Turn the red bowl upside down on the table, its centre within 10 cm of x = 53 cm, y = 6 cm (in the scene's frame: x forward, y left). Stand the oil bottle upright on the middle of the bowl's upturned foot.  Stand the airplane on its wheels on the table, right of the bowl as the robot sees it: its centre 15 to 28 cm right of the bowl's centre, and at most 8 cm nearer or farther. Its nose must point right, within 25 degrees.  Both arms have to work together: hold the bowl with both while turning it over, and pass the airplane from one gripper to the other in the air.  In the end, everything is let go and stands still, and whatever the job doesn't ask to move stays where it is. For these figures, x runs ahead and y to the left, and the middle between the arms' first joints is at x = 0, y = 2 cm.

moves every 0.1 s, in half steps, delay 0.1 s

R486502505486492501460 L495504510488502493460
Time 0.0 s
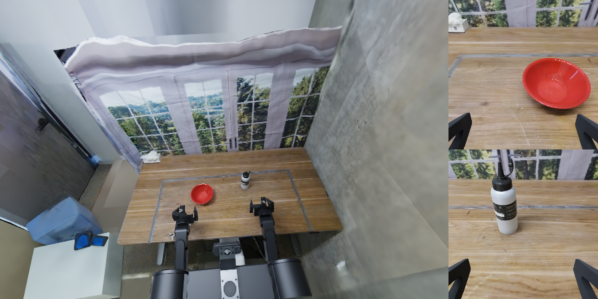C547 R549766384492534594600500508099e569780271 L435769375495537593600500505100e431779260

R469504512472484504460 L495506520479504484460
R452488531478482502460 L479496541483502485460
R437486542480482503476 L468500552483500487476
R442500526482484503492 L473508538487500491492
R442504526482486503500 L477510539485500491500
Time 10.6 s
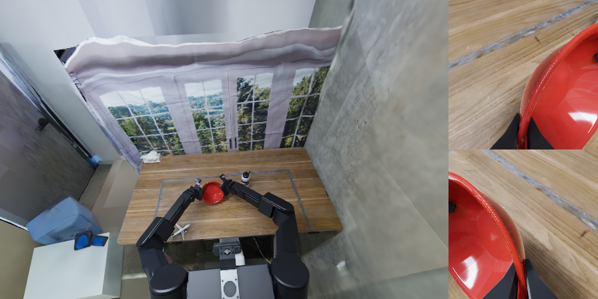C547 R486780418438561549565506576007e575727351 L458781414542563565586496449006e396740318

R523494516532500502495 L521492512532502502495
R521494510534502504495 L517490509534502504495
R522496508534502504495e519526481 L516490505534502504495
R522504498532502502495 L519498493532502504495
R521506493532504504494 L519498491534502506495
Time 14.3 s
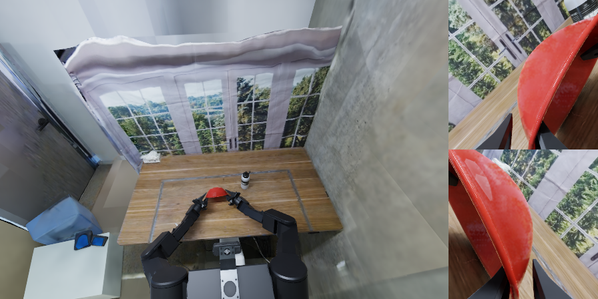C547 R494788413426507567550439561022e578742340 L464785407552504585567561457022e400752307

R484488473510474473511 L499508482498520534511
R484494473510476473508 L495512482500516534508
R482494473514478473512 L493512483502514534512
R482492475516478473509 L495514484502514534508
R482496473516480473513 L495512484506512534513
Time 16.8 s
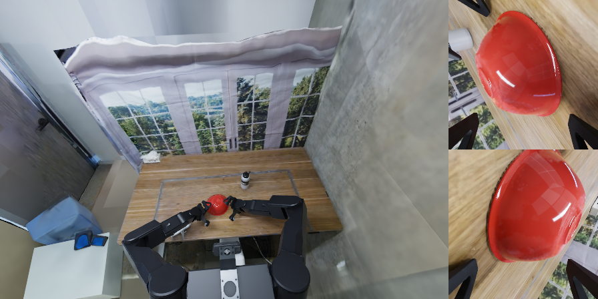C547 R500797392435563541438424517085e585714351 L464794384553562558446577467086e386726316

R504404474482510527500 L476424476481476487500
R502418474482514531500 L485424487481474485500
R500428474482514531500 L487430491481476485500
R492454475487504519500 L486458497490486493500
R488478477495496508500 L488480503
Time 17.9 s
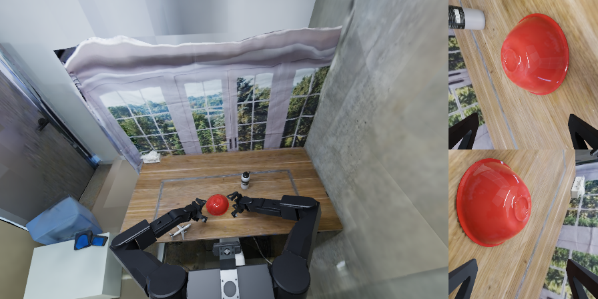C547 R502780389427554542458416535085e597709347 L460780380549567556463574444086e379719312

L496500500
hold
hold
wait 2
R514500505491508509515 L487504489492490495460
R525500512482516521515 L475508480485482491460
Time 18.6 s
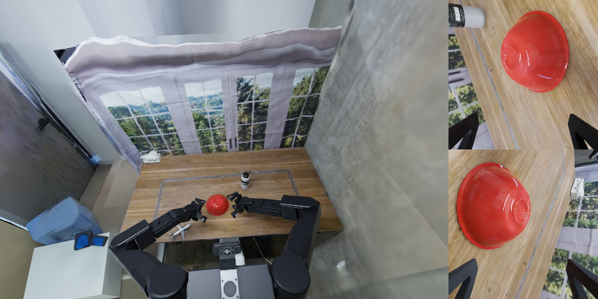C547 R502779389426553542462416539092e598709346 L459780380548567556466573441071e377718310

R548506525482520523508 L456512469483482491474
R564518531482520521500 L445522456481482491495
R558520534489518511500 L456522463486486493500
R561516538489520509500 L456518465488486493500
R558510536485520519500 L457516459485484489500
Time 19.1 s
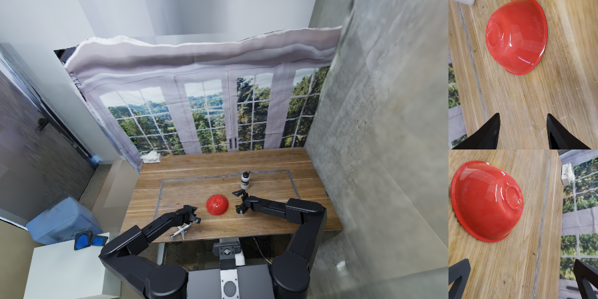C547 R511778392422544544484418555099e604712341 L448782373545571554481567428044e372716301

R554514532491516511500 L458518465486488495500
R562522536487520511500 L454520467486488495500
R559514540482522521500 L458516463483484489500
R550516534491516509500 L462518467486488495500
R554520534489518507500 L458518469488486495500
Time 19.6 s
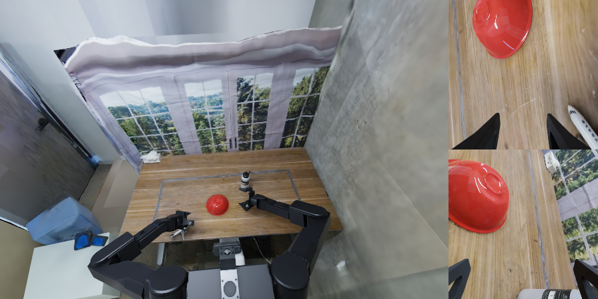C547 R521779398421538549504424565099e607715337 L435785365542575551494558419044e367712293

R551514538483520519500 L462516467485482489500
R561518544482524521500e512528479 L447524456479480490500
R565524549483526519500e509528481 L443522460479480490500
R559522546481526521500 L450518468481480491500
R551520546481524519500 L448522470480476493500
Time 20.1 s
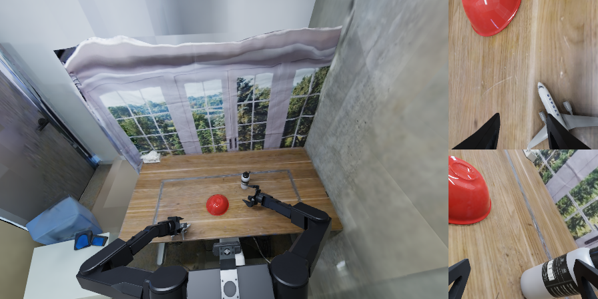C547 R531781406423530556530440574099e609719334 L427787356543578546514544411044e364708285

R543516543481524521500 L448522472480476493500e492494469
R535520539480524523500 L450522470478478492500
R526520534480522523500 L454520477481478491500
R522520530481520521500 L455518479480478493500
R519516521489514511500 L467518486486486497500
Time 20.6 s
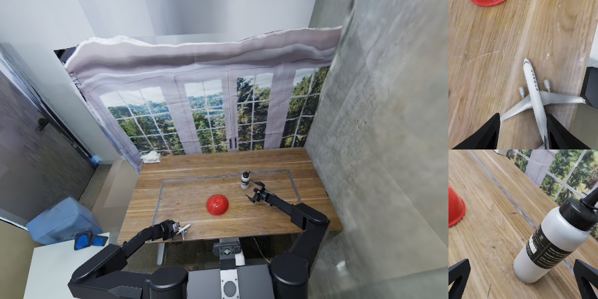C547 R538781415428524565555464575099e608722333 L418789350544580540535526410044e362705280

R519516519491514511500 L473516490488486497500
R517516517485516517500 L475516486486482495500
R513518515487512513500 L471516486488486497500
R513516513489512511500 L473514486486486495500
R515516515487516513500 L475514490486484495500
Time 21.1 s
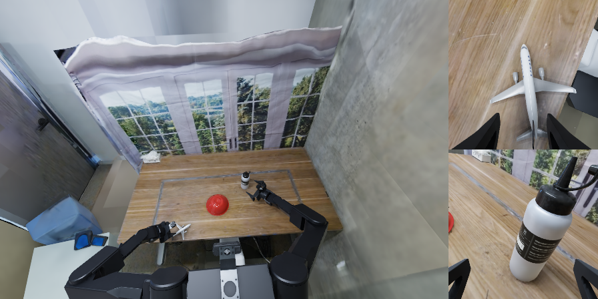C547 R541781418432521570567479571099e607724333 L415790347544582537546515412044e362703278

R513518511487516515500 L475514490486486497500
R508518507491510509500 L481514491490490497500
R508518507487512511500 L480514493488486495500
R513514513481518519500 L479514488482480493500
R509514509489512513500 L477514490488488499500
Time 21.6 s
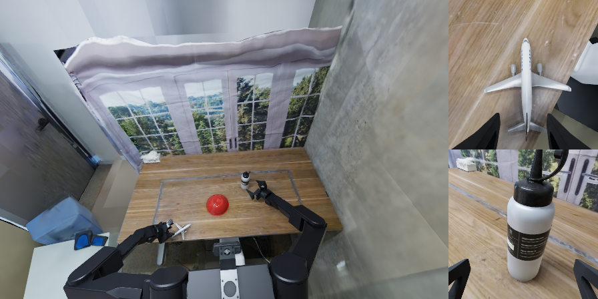C547 R543782421437520575577498564099e607727332 L413791346545583534556503417044e361703278

R506514502498504504500e497520492 L482514493494494502500
R504516500e497516492 L490512495
R506516500 L492510495
R506516500 L492510495
R504514500 L492510495
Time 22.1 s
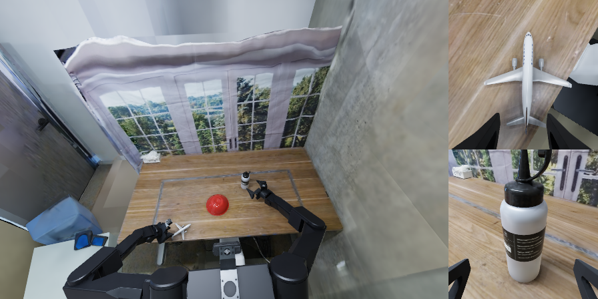C547 R543782421438519576578500563099e607729331 L411791346544583533558502418044e361703278

R504512500 L494508496
R502506500 L498504498
hold
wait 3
R487504515498500500493 L508518501
R474506530500500500493 L514532503500502500500
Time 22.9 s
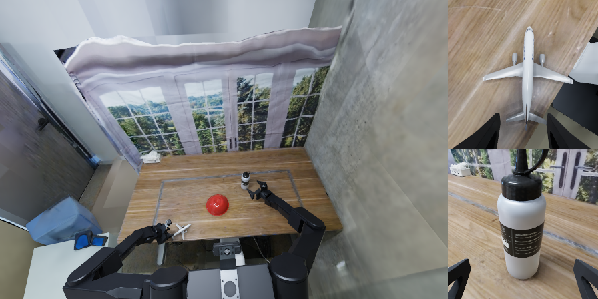C547 R543785421439521576578500563096e604730332 L410793345543584532559501419044e362704278

R456498551 L526552508
R453492563 L541562515500506498500
R474478556 L536548507498506498500
R484478551 L524540502
R485488545 L517536509500504502500
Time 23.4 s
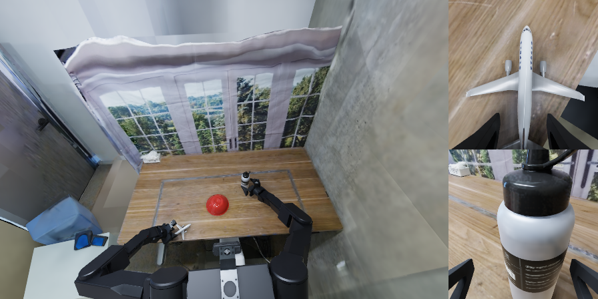C547 R533787430438521575577502563092e594733339 L415802348545584532558500418044e364712283

R489488543 L520534505
R482478531 L524526502498506498500
R495480518502500498484 L512514497500506500487
R505484512502500496484 L504510498500504502487
R503482510504500498493 L510506497500504500494
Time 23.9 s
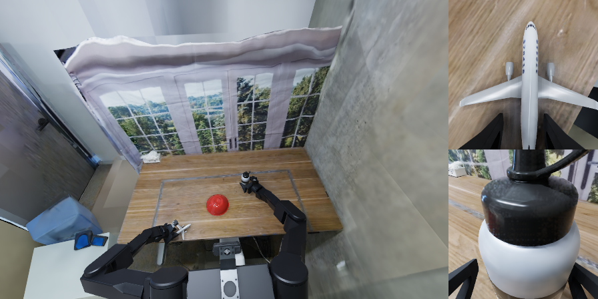C547 R530788435439521576578502562075e589732342 L416806349544584532557501418031e365715285

R503482510 L508506499
R501482510 L508506499
R501484508 L508506497
R501484508502498498463 L510504501500502500470
R500492504502498500463 L508502501500502500470
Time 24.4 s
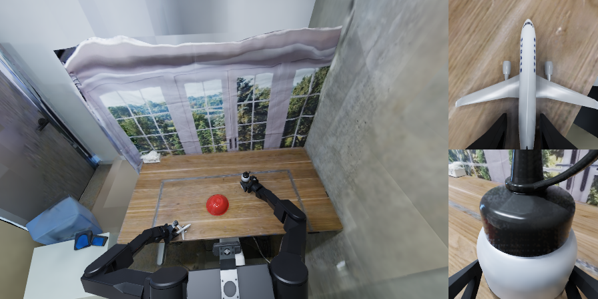C547 R530786436439521576578501563061e589732342 L417807349545584531556501417016e366715285

R500496502502500500477 L506500500500500500485
R504502500500500498486 L502500500500500500487
R500500500500500500486 L506498498500502498487
R498498500500500500486 L502500500500500500487
R500476500 L502486498
R498454500 L502472498
R475426482502496502490 L508448505500506500490
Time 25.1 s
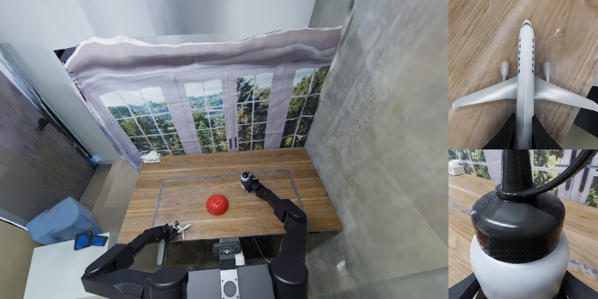C547 R531785436439523576578499562053e590730342 L418807348545584530555500417015e366715285

R444410464502494504490 L509428513502510498490
R417414452503490510490e530506478 L512428529506510498490
R411430450505488510490e513516483 L516444531504508500490
R429454453503492508490 L522454532504508498490
R430488439498490506490 L532456536506508496490
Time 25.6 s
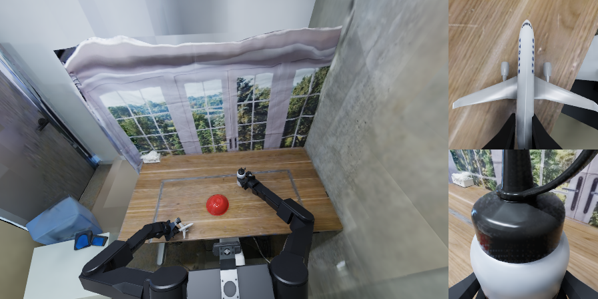C547 R521768431438521576577498564053e596728340 L421798350546586524548499412015e365712287

R430490439498492504490 L542458537506510494490
R440488448498494504490 L538460533504510494490
R434490445498490506490 L536462535504508496490
R426496441498490504490 L534462536504508498490e511514519
R436500447498492504490 L528468532504506496490e509512515
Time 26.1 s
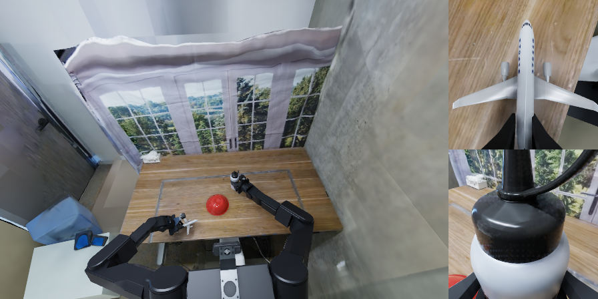C547 R508764421436521574575498566053e595731338 L430792355548586518538499407015e367713293

R432504443498490506490e481534491 L530470534506506494490
R434510443498492502490e477538490 L524472530502510498490
R428514439496492506490 L527468538502510498490
R428500443498490506490 L529470538504510496490
R437500451498490504490 L524476532502512498490
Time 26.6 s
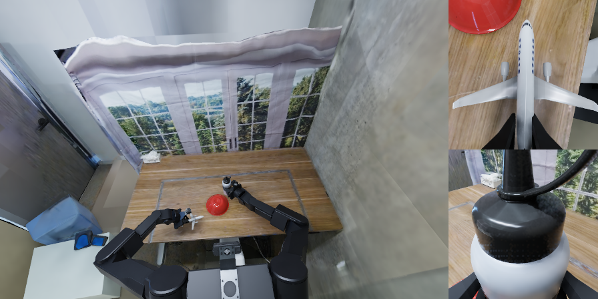C547 R494765411432521571572498569053e591736338 L439786361552584515528500404015e371716299

R445506452498490504490 L518480527500510500490
R461514461498494502490 L510482525
R465514461496494502490 L507484521502504498490
R466512464496492502490 L505486516500508498490
R464508463498492504490 L508486523502506498490
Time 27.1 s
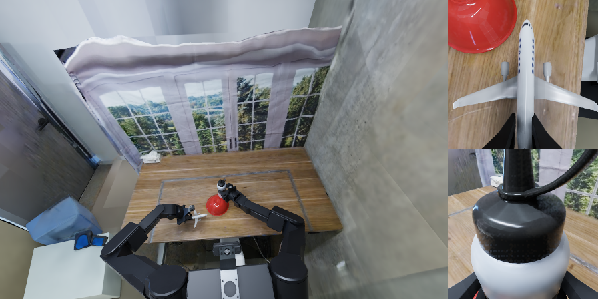C547 R487765407430521568569498572053e587738339 L443784364553584509518500402015e374716305

R468510466498494504490 L506486523502504500490
R470512466496494502490 L503488514500506500490
R474510470496494502490 L503488516502504498490
R476506472498494502490 L501488518502502498490
R476508472 L501488514502506500490
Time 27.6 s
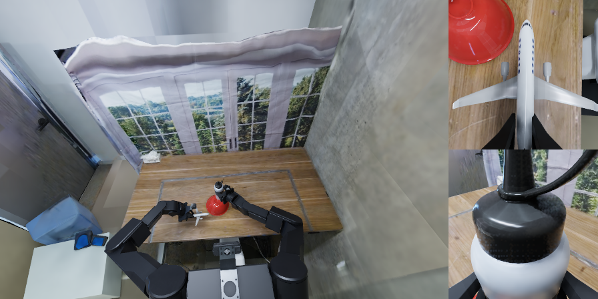C547 R483766404428521566568498574053e585739339 L445782366554584506512499401015e376716309

R474508470496496504490 L503488518502508500490
R474508470496496504490 L503488518502506500490
R480508473 L499492516
R486508477 L493494512
R489508481 L491494507
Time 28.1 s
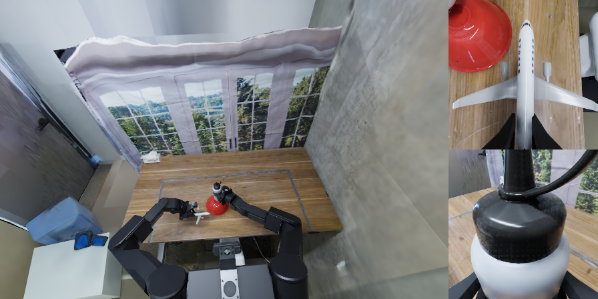C547 R481766402428521566567499574053e584740339 L447781368554584503507499400015e378716312

R489508481 L493494508
R489508481 L493492508
R489506483e497516490 L493492508
R493502491e497512492 L495494508
L496496504
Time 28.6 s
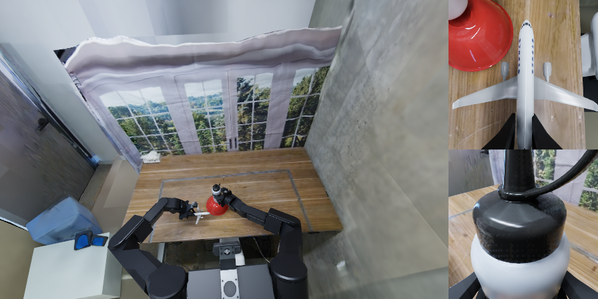C547 R479768399426522564566500575053e584742338 L447781368554584504507500400015e378716312

R504490506 L496498502
R504490506 L496498502
R502494504
R502498504
hold
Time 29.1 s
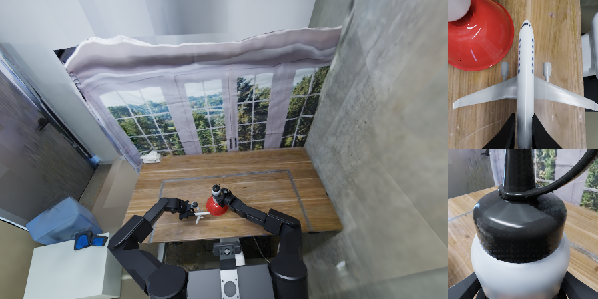C547 R479767399427521565566500575053e583743338 L446781368554584504507500400015e378716312

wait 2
R500506498
R498514496
R498520494
R497528492
R497530492
R498534494
R502530498
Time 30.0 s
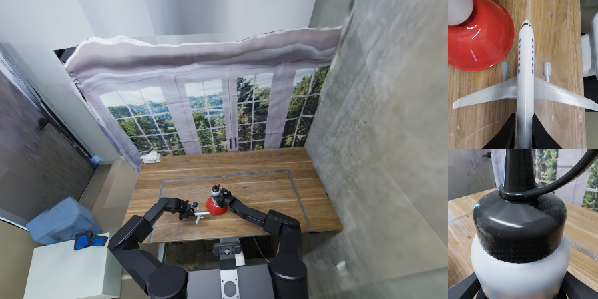C547 R479768399426520565566501575053e583743337 L446781368554584504507500400015e378716312

R500526498
R500520496498500498540
R500520494500500498540
R503520492498500496534
R505522492498500496513
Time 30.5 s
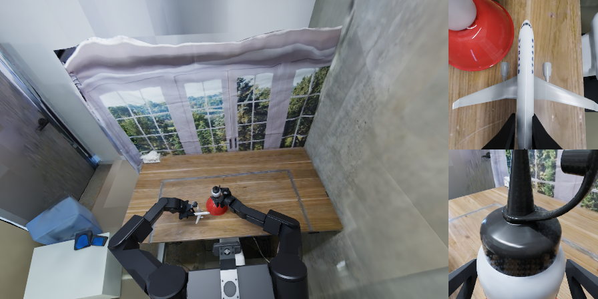C547 R479769399426519565566500575093e584744336 L446781368554584504507500400015e378716312

R518518477 L517502491
R535520464 L531504484
R552522447 L550508467500502498490
R560520442 L565508456500504496490
R537514454 L553510456496508496490
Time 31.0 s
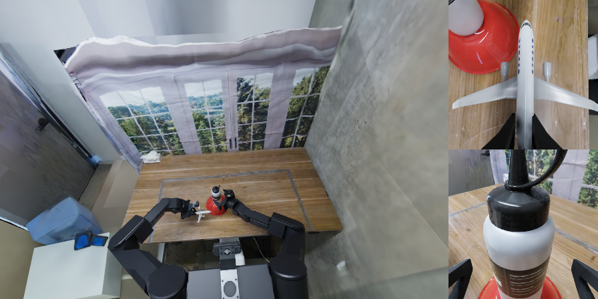C547 R487771393427520565567500575095e590743333 L451781368552585509511503401015e378717312

R527514452495482492500 L557510462496508494490
R534516446495468486500 L562510472
R552520449495466482460e563454486 L572514471498506496490
R556512468497470482460e557450494 L574512475498506496490
R540506469497470484460 L563510486498506498490
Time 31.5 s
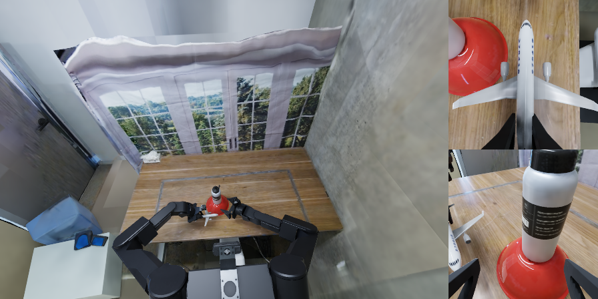C547 R495775379415530544546498589060e602738329 L463783365554584508511503401015e381721313

R536504474497470484481 L555510490498506496490
R527508488499482488500 L539510493
R527514492497484488500 L530510494
R525518486495478486500 L526512496
R532518500497484484500 L526514496
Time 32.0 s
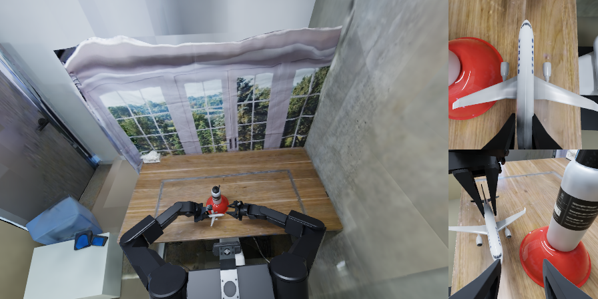C547 R498774370410538520521498598039e607729331 L471783366556583508509503400015e385724317

R532516506499486486500 L524512496e516522505
R528516502497484488500 L520512497e514520503
R528518504497486486500 L522510500498498498490
R525514510499492488500 L518504501
R522512506499486488500 L518506499
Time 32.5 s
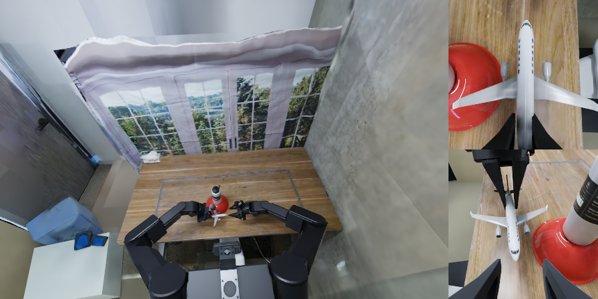C547 R501775368411546506506498600039e607724334 L474784366556583506508502400015e388727319

R522514498497478484500 L518506501
R519514509499484486500 L518506499
R509508515501494492500e489494511 L512504499
R503512510 L508504497
R503508508 L508504497
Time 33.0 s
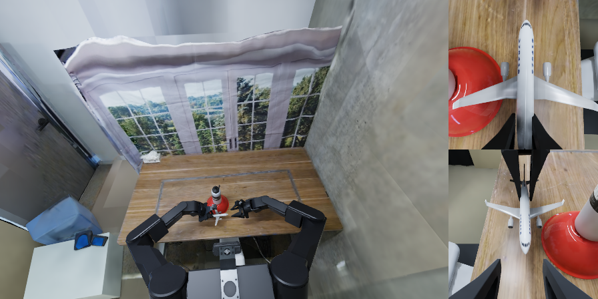C547 R504777367415552494493500600039e606720337 L476785366556583506509502400015e389728320

R505506510 L508504497
R503506508 L508504497
R505506508 L506504496
R504504506 L504502498
R502504502 L500500500
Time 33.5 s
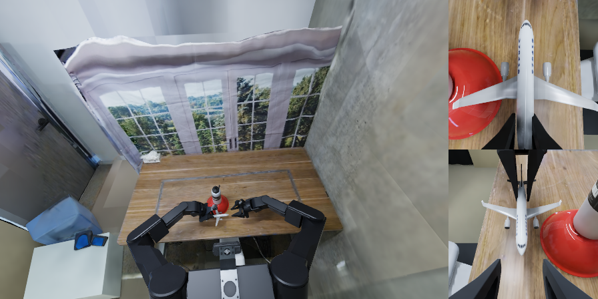C547 R505777368415553494493500600039e605720337 L477785366556583506508502400015e390728320

hold
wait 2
R480512499
R460524495498498500500
R443534488
R443546486
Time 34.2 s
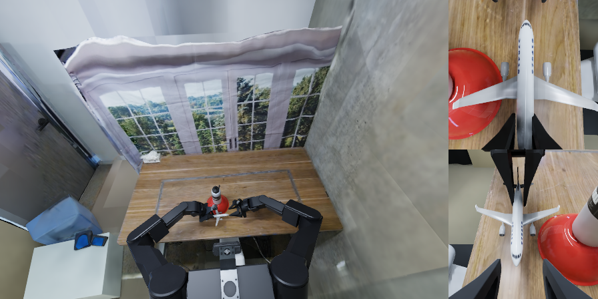C547 R498779369415552495493498600039e601722339 L477785366556583506508502400015e390728320

R465542484494498500500
R483534485494498498500
R501524492
R503518488
R501516486496498498489
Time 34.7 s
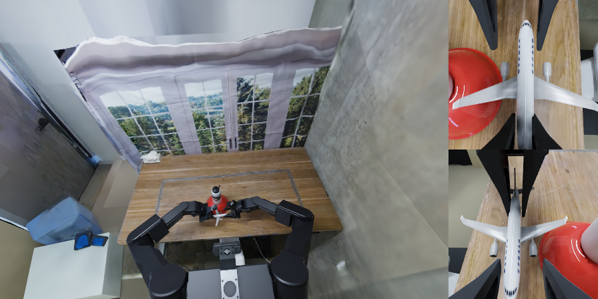C547 R492783369415552494492499600039e595726341 L477785366556583506509502400015e390728320

R501516486496498498489
R501514488496500498494
R503512488
R503510488
R503506490
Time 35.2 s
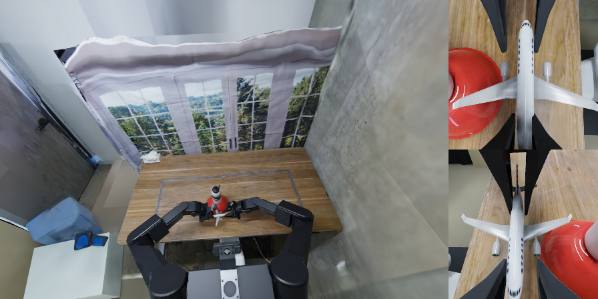C547 R492784368415553493492501600028e595727341 L477785366556583506509502400015e390728320

R502502494498500500472
R500500498500500500472
R500500498500500502487
R500500500500500500487
R500500500500500500487
R500498500 L500500500502500500523
L498498500502500500523
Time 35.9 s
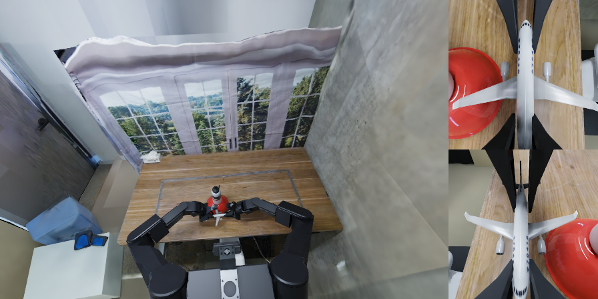C547 R492785367415553493492501600014e595727341 L477785366556583507509502400016e389728320

L486484497500500500519
L476466496
R516498503 L460448497
R532498504 L446440500
R541498509 L447436506
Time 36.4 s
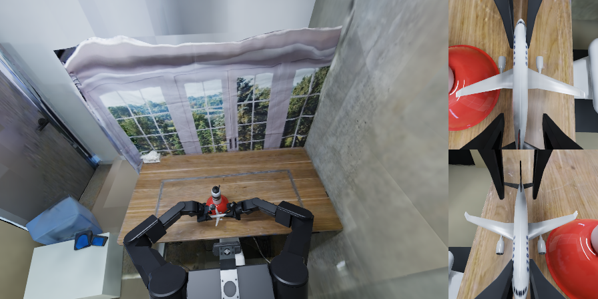C547 R494785367415552492491502600014e597726340 L471779365556583505509500400036e385725317

R559496514 L450440502
R569494515 L448444498
R579492520e546484473 L442444500
R578496528502506498490e542488471 L448448504504498500540
R573498539504512502490 L458456503504498500540
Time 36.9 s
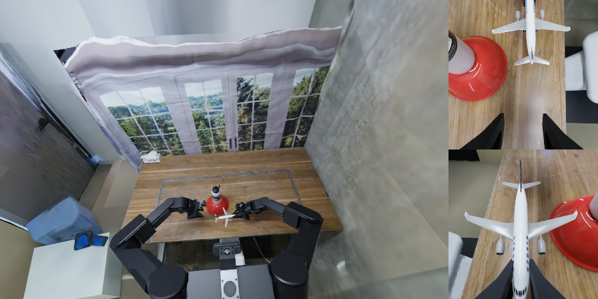C547 R510785367415553490490503599014e605723336 L460767364556583506509501400051e378716312

R578506538504512498490 L464462501502498500529
R577516540502510498490 L476474500502500500510
R573520547502510500490 L486484503
R568524553502512498490 L494492502
R566528557504512498490 L494492502
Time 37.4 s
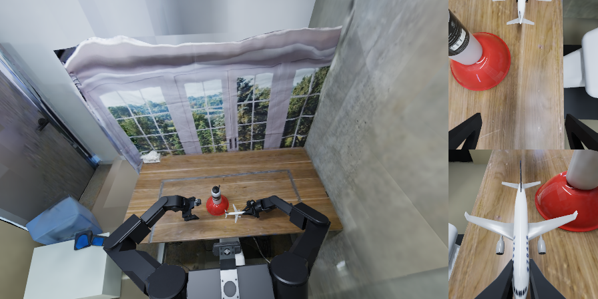C547 R525790373415553495495501600014e609722333 L456763364556583506509501400080e375712310

R566530559502514498490 L494492502
R562532560502514498490 L494492502
R556530556502508498490 L494492502
R550530554 L498496500
R550530554
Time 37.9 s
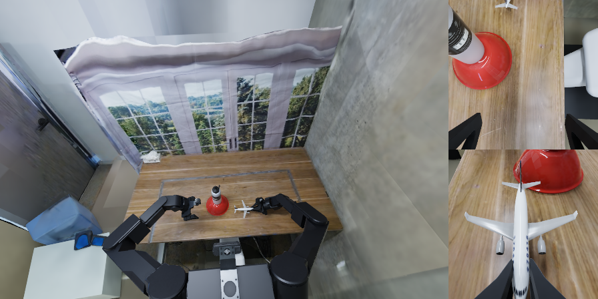C547 R540799382415552499500502600014e606723335 L455762364556583507509502400080e375711310

R543530551504504496490
R533532544504506496490
R516524527e471514514
R507514519
R503502518504502500521
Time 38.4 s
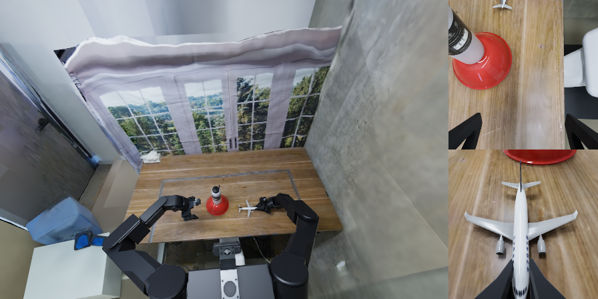C547 R546807387415553500501501600014e600725339 L455762364556583507509502400080e375711309

R503504512502502500521
R503500508500502500518
R502494506
R514482507
R526472508
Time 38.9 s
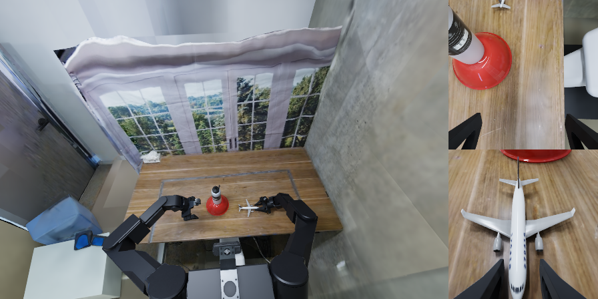C547 R547807388415553501502501600034e600725339 L455762364556583507509502400080e375711309

R535448511
R543430511
R527426518508500503500
R508422523510500505540
R497426516506498504540
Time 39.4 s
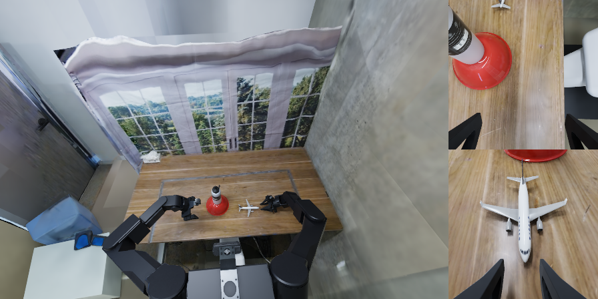C547 R556799387416554501503503600049e607720336 L455762364556583507509502400080e375711309

R499428516506498504532
R503432520508500505512
R501450518506500502500
R499456514506500502500
R497456516506500504500
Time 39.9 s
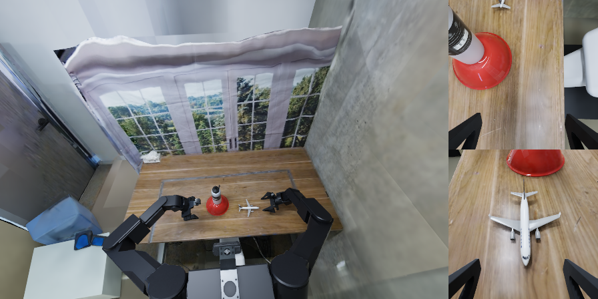C547 R557791387416555500502503600079e611715334 L455762364556583507509502400080e375711309

R499454516506500504500
R501456518506502502500
R499456516506500502500
R499456516506500504500
R499458518508500505500
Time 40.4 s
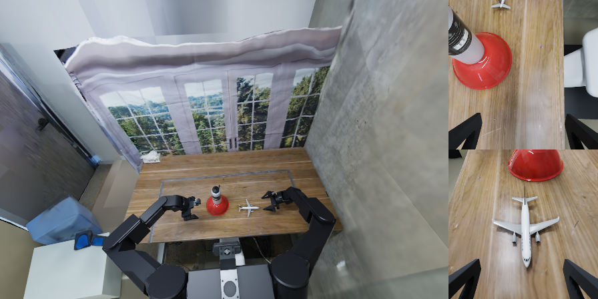C547 R557787387416554500502503600079e613714333 L455762364556583507509502400080e375711309

R499464516508500503500
R499470516506500502500
R497470516506500504500
R497472518506500502500
R499474518506500502500
R497474516506500502500e504498496
